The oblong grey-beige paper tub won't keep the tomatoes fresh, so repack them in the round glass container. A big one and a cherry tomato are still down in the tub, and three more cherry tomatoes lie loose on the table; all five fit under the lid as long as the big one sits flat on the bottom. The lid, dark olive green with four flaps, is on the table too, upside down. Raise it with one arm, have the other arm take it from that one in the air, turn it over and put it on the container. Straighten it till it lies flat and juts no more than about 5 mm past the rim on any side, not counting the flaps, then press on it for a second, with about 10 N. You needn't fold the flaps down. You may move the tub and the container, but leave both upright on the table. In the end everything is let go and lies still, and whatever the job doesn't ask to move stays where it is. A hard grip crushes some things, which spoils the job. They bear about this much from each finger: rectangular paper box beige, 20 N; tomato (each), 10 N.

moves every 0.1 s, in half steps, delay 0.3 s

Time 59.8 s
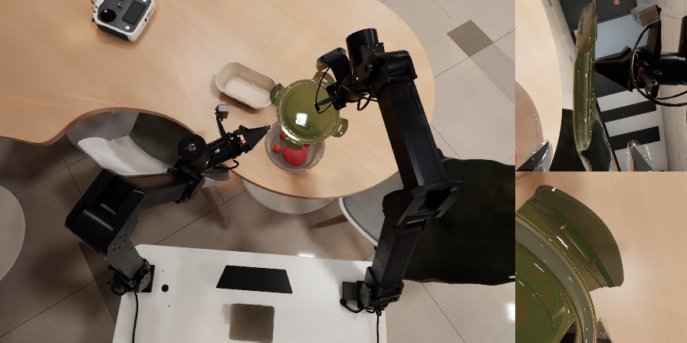C573 R551686355489596527590498543011 L510683334589498546512404473049

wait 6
L531502515501500498492
L563506533501500498492
L559504529
L538500520
L515498510
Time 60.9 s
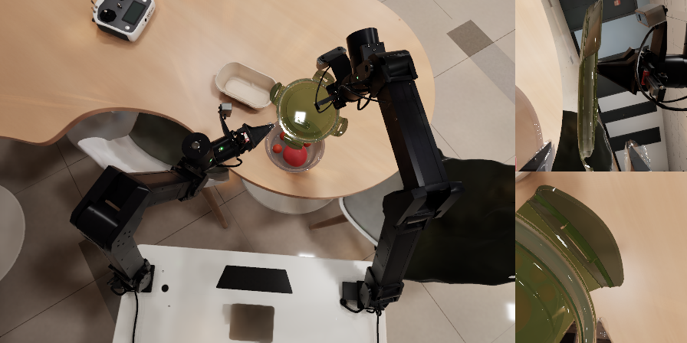C573 R551685355488595528590498543011 L514684336589498546512405473044

L505500504
hold
hold
L500500500501500498460
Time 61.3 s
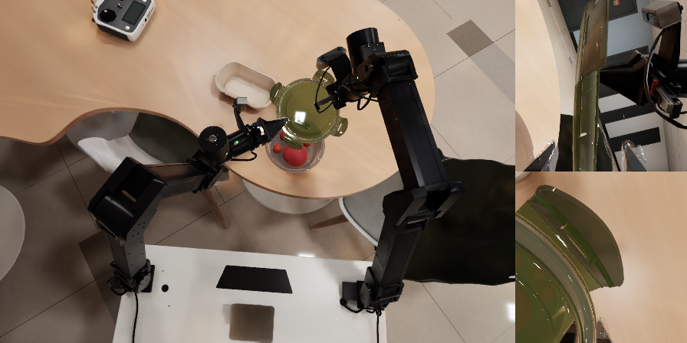C573 R551685355488595528590498543011 L521684340589498546512405473042

L500500500501500498460
L500498500501500498473
L498496499501500498487
L498496499501500498487
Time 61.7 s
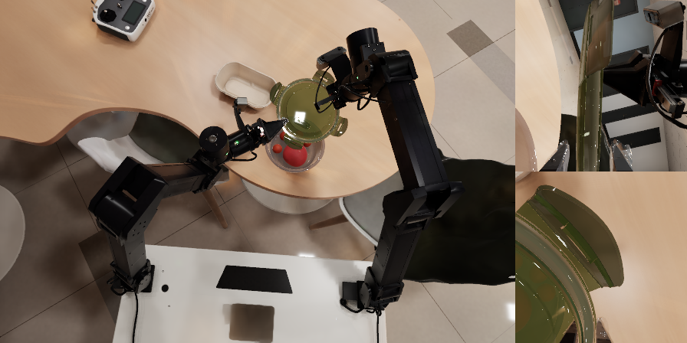C573 R551685355488595528590498543011 L521685340589498546512404473020

L498496499501500498487
L500496500
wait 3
R500500500499500502515
R500500500499500502515
R501502498498500499512
R501506496
R500506497
